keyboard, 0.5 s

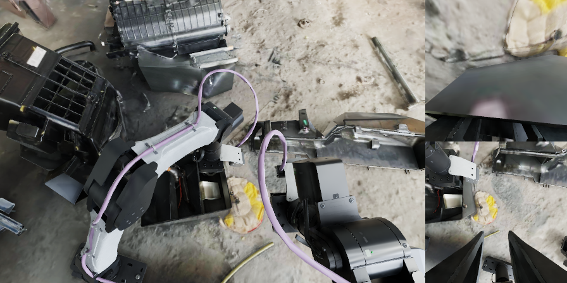R 158 509 71, -2 94 34, 100 0 7, 37. L -3 696 206, -1 98 -19, 5 -19 -98, 36. Camera 743, 1 92 39, 100 -1 0

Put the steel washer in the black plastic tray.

L> a10 r54 s8 k2 e1 x1
